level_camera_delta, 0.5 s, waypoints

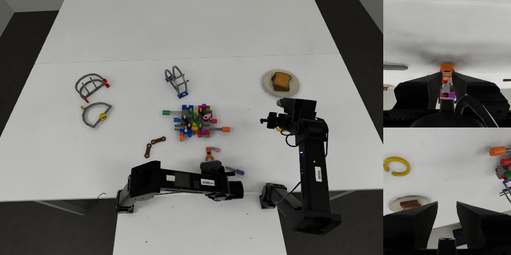R 302 748 450, -18 75 63, -98 -22 -2, 29. L 61 893 311, -6 64 76, -100 0 -9, 16. Camera 908, -2 87 49, 100 2 0

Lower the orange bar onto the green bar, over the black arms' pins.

R500500500500500500499 L499465500500500500484
